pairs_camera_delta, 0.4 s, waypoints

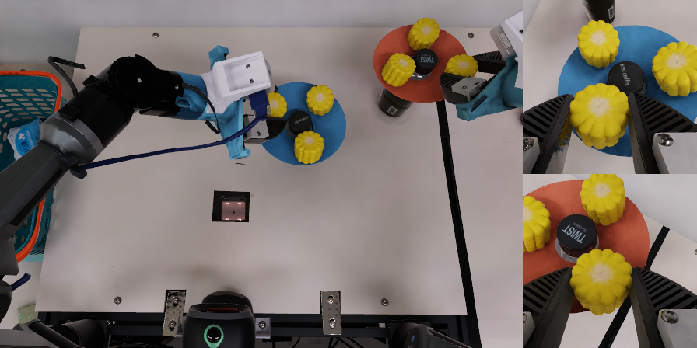R 318 -161 578, -26 -39 88, 86 -51 3, 42. L 18 -107 584, 71 -4 71, 20 97 -15, 41. Camera 841, -1 -27 -96

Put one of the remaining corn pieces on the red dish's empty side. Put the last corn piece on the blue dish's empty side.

R: position x=-1 y=+1 z=+12 rotation rx=+0.2 ry=+0.3 rz=-0.2 grip=-42 | L: position x=+0 y=+4 z=+15 rotation rx=+0.2 ry=-0.5 rz=+0.1 grip=-41
